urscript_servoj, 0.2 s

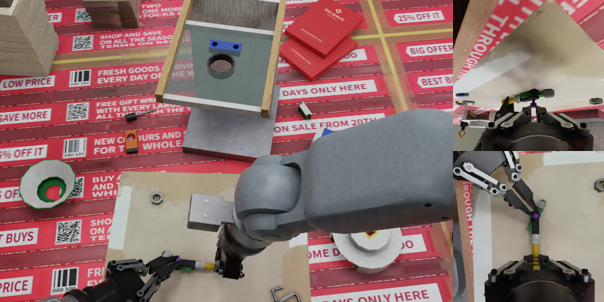R joints 62 74 -111 109 103 -30 -7, 390 11 11, 6 24 -97, 98 -21 1, 11. L joints -14 -14 83 -122 117 3 -2, 401 79 32, 49 -73 -47, 82 57 -2, 9. Camera 126 24 840, 51 -6 -86, -11 -99 0
servoj([1.0735, 1.2923, -1.9320, 1.8970, 1.7928, -0.5165, -0.1214]) # right
rq_move(228) # right
servoj([-0.2453, -0.2440, 1.4497, -2.1280, 2.0457, 0.0461, -0.0435]) # left
rq_move(233) # left

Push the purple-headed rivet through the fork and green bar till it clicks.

rq_move(255) # right
servoj([-0.2404, -0.2450, 1.4552, -2.1232, 2.0499, 0.0441, -0.0435]) # left
rq_move(255) # left
